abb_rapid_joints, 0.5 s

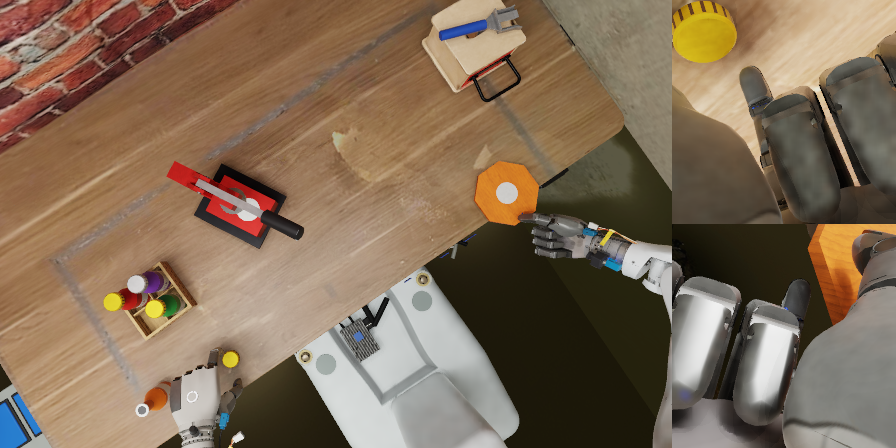R joints -92 -12 48 -111 31 -70 39, 290 -398 3, 60 80 -1, 0 1 100, 33, tips -67 -140 232, -64 -184 233, -33 -144 134, -12 -146 130, 7 -153 122. L joints 95 39 -23 -125 52 -20 -31, 373 305 36, 0 0 -100, 100 -1 0, 54, tips -61 132 220, -60 198 221, -24 149 122, -4 151 119, 16 156 110. Camera 450 -7 979, 6 -5 -100, -55 -83 1
T_ROB_R: MoveAbsJ [-91.6,-12.3,47.6,-111.1,31.3,-70.0,38.7], vmax, fine, tool0;
T_ROB_R: g_MoveTo 32.7;
T_ROB_R: Set_thumb [-66.5,-140.4,232.1];
T_ROB_R: Set_index [-64.0,-183.7,233.3];
T_ROB_R: Set_middle [-33.2,-143.6,133.8];
T_ROB_R: Set_ring [-12.5,-146.1,130.2];
T_ROB_R: Set_little [6.8,-152.8,122.0];
T_ROB_L: MoveAbsJ [94.7,39.3,-23.4,-124.9,52.1,-19.8,-31.0], vmax, fine, tool0;
T_ROB_L: g_MoveTo 54.0;
T_ROB_L: Set_thumb [-60.7,132.1,220.0];
T_ROB_L: Set_index [-60.4,198.1,221.0];
T_ROB_L: Set_middle [-24.4,148.5,121.7];
T_ROB_L: Set_ring [-3.6,150.8,118.5];
T_ROB_L: Set_little [16.0,156.2,110.1];

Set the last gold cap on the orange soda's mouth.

T_ROB_R: MoveAbsJ [-90.3,-14.5,46.4,-109.2,33.5,-69.7,36.7], vmax, fine, tool0;
T_ROB_R: g_MoveTo 0.0;
T_ROB_R: Set_thumb [-58.6,-155.1,226.3];
T_ROB_R: Set_index [-57.4,-167.0,227.7];
T_ROB_L: g_MoveTo 53.0;
T_ROB_L: Set_thumb [-60.8,131.9,220.0];
